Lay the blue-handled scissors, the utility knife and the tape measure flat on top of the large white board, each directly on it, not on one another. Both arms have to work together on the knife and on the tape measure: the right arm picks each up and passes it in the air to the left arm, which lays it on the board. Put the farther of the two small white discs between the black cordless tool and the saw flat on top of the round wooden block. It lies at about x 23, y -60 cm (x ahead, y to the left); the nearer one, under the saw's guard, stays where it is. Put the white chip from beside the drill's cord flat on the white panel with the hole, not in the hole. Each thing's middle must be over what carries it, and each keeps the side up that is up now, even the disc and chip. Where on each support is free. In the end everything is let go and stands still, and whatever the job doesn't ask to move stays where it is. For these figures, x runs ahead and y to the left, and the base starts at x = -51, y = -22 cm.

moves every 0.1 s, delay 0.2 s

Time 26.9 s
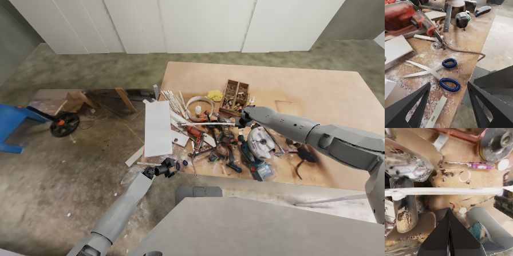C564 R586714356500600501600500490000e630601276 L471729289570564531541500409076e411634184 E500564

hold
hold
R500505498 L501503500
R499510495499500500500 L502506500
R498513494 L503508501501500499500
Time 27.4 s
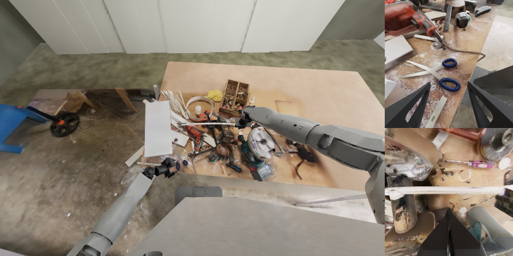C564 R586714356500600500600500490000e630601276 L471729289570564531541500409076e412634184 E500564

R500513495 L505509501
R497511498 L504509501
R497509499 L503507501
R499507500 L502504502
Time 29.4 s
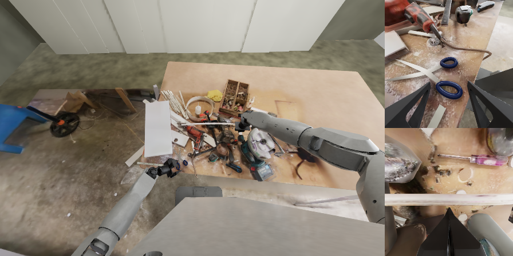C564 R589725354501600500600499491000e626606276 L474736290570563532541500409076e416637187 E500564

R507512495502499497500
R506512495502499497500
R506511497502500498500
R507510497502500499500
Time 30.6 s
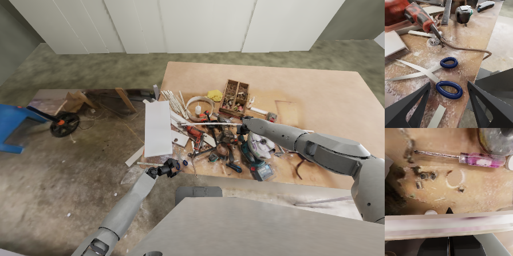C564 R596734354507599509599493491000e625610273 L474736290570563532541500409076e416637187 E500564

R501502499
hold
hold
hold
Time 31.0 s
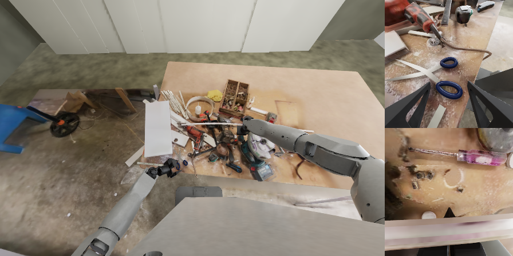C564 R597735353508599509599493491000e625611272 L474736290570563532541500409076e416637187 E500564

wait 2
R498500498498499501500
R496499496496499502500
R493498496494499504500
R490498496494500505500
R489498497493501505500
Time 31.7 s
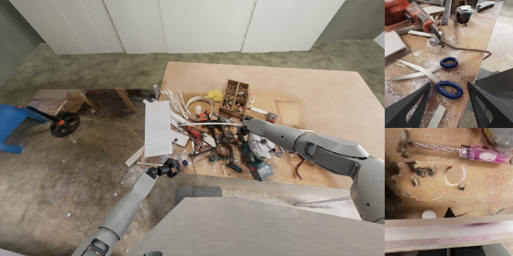C564 R596736352506600506600494492000e624611273 L474736290570563532541500409076e416637187 E500564

R490499497493500505500
R489499496492500505500
R491499497493501504500
R492499499493501504500
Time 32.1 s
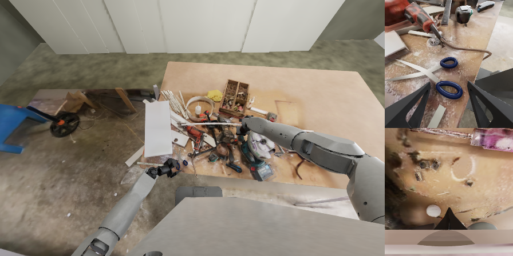C564 R593735349500600496600500492000e622611274 L474736290570563532541500409076e416637187 E500564

R492499499493501504500
R495499500496501502500
R493500500495500503500
R493500498493500503500
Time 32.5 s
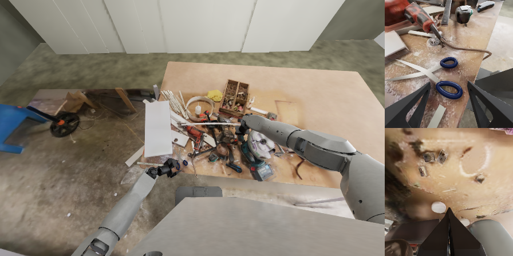C564 R591735348495599486600504491000e618612277 L474736290570563532541500409076e416637187 E500564

R495500500496501501500
R496496507
R498496505
hold
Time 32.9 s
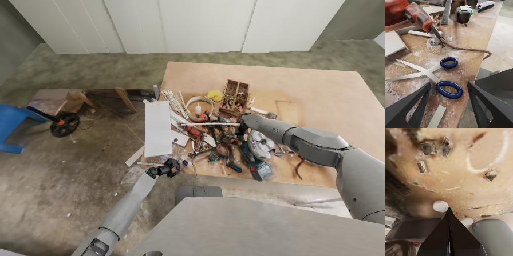C564 R589736347492597479599506490000e614611280 L473736290570563532541500409076e416637187 E500564

hold
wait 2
R501501500501500502500
R503502501503500503500
R501501503506499505500
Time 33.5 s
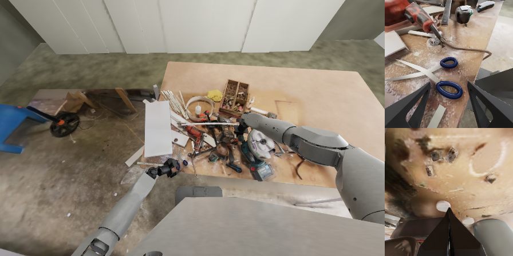C564 R588735348491598480599507490000e614611280 L474736290570563532541500409076e416637187 E500564

R502501504507500505500
R503502503505500505500
R501503501504500504500
R499506500
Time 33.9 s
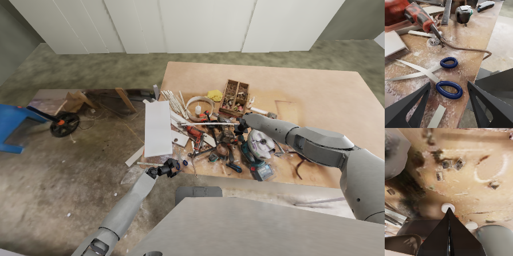C564 R586735351484598488598515491000e617610279 L474736290570563532541500409076e416637187 E500564

R498507500
R501505500502500498500
R507503501504501496500e506504491
R510503501506500494500e510503489
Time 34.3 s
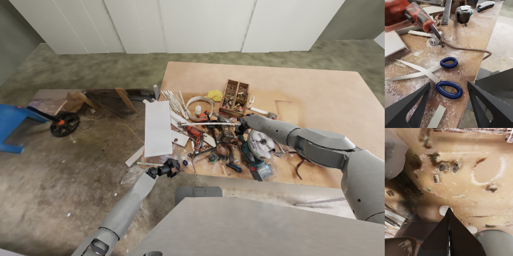C564 R587736351482598491598517491000e618610278 L474736290570563532541500409076e416637187 E500564

R512505497506499493500
R515504496506499493500
R515503499506499493500
R513503499505499493500
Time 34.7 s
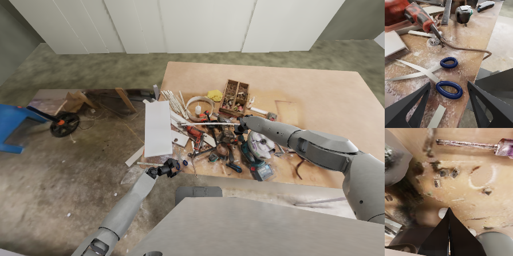C564 R588736353489599500599511492000e620611276 L474736290570563532541500409076e416637187 E500564

R513502500505499492500
R512502499505500492500
R512502499505500492500
R511502499504499492500e502506491
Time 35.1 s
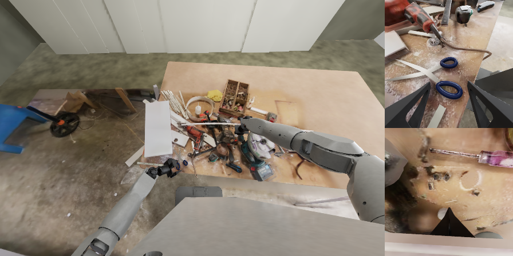C564 R591736355499600508600502494000e622611274 L474736290570563532541500409076e416637187 E500564

R509502499504499492500e501507492
R507503496503500494500
R506501497502500495500
R503493500501500497500
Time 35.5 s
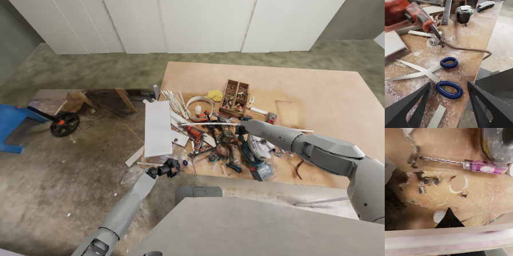C564 R595736356511598515599490493000e623612272 L474736290570563532541500409076e416637187 E500564

R501487500
R501490500
R504495501
R503499502
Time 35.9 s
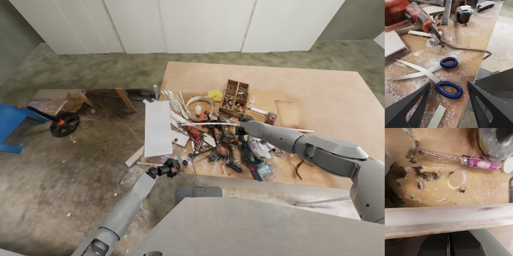C564 R595734354514598516599486494000e625611271 L474736290570563532541500409076e416637187 E500564

R502500500
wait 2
R501500500500500500540
R500501500500500500540
R500501500500500500540
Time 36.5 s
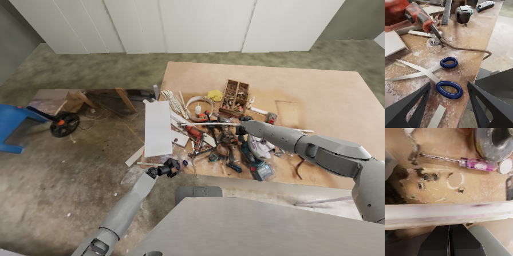C564 R596733354514598516599487494004e625611271 L474736290570563532541500409076e416637187 E500564

R499500500500500501526
R499500499500500500513
R500500500500500500505
R497501500499501502500
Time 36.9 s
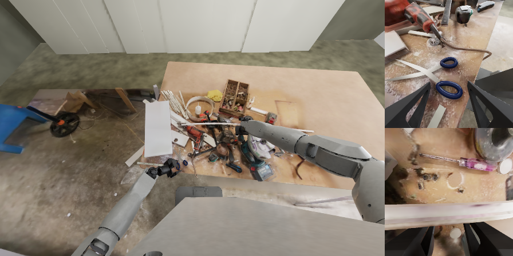C564 R596733354514598516599487494052e625611271 L474736290570563532541500409076e416637187 E500564

R493502500497501504500
R492502499496501506500
R494502498495502506500
R491501499495502506500
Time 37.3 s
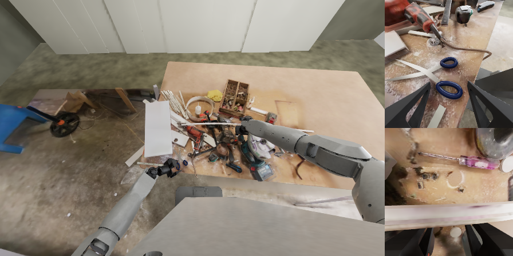C564 R596734354511599512599490492055e625611271 L474736290570563532541500409076e416637187 E500564

R490501500495502506500
R491501499495502506500
R493501499495502506500
R494503500496501504500
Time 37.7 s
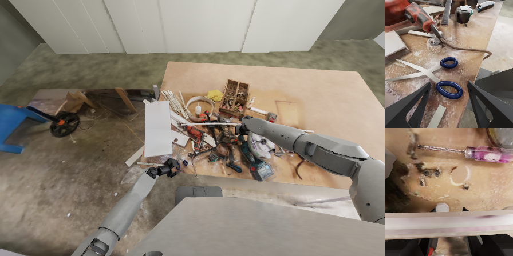C564 R594734353504600505599497490055e624611272 L474736290570563532541500409076e416637187 E500564

R495505500
R493505500499501501500
R495506500e494500506
R495508500e493500506
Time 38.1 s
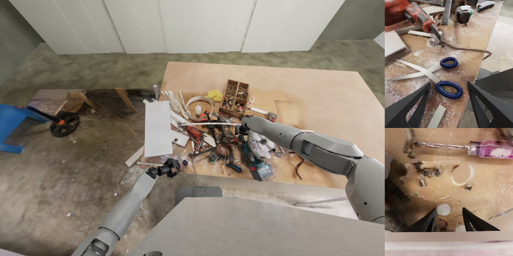C564 R593735352500600500599500488055e621612274 L474736290570563532541500409076e416637187 E500564

R499507502
R500500500500500500500 B500500500
R500500500
hold
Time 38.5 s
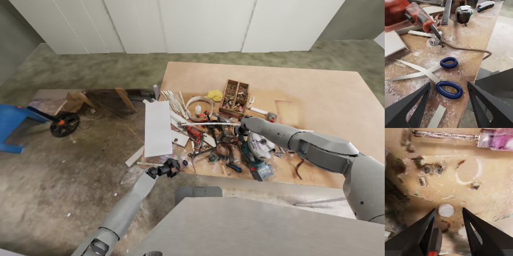C564 R592737352498600499599502488055e620612275 L474736290570563532541500409076e416637187 E500564

hold
hold
R499501500500500500460 L500500500500500500461
R499500500500500500460 L499501500500500500461
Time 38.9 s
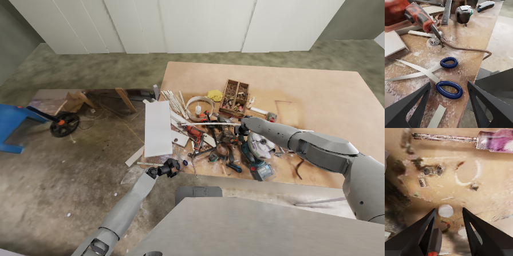C564 R592737352498600499599501488055e620612275 L474736290570563532541500409076e416637187 E500564

R499500500500500500474 L499501500500500500475
R500500500500500500485 L500500500500500500484
R500497501501500499485 L501498499500500500484
R501493501501500498486 L503495498500500500484
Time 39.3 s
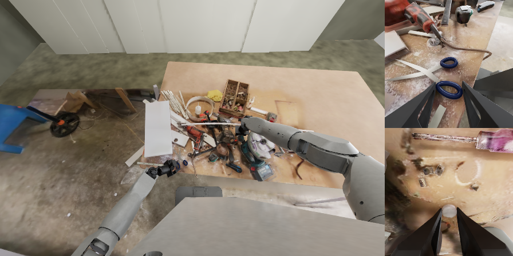C564 R592737352498600499599501488030e620612275 L473736290570563532541500409054e416637187 E500564

R499489501 L505492496
R501487502501499500490 L506490496
R503485504 L505491494
R503486503500499500490 L504491494
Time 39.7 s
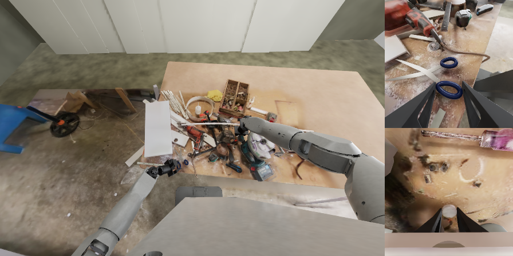C564 R590735351500600499599500489030e621611275 L476733290571563532541500409054e415637186 E500564

R501487504 L504490496499500500490
R499487505 L503489496
R498486506499500501490 L501488497
R498487505 L500488498
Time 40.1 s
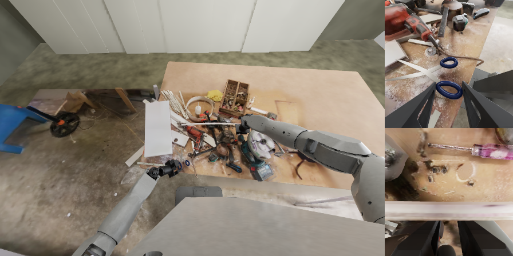C564 R591730352500600500600500490030e624609275 L478730289571563531541500409054e414636184 E500564

R499486506 L499489498
R497486505 L499488498
R495481505500501499490 L499487498
R494475506 L499488497
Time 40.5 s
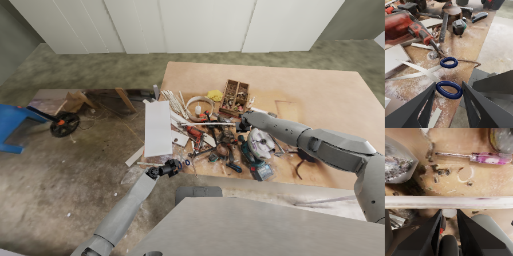C564 R590725354499600499600501490030e626607275 L478725289570564532541500409054e413634182 E500564

R495482505 L500493497
R498483504502500500490 L500494497
R500484501 L500493498
R501484500 L500492498
